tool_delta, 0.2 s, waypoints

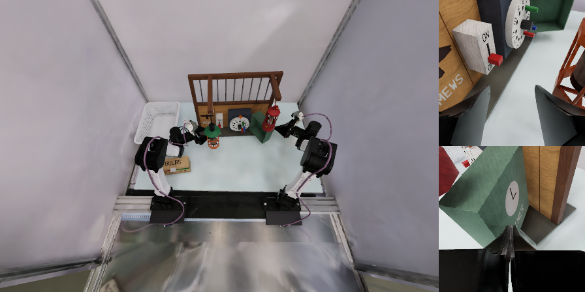R 322 801 590, -80 4 60, 60 18 78, 0. L -93 820 571, 90 -1 44, 44 1 -90, 60. Camera 961, -2 86 50, 100 2 0

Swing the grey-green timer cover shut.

R502496501499500499500 L500500500500500500501
